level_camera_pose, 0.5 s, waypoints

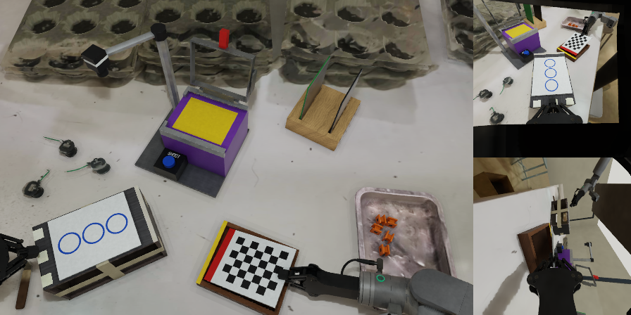R 87 683 140, -95 23 21, -19 -96 20, 4. L -360 618 168, 71 62 34, 43 0 -90, 0. Camera 752, 0 86 51, 100 0 0
R522671285405523521481404520004 L410655292571562534543500410000

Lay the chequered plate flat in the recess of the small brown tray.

R521674287405525520477403511000
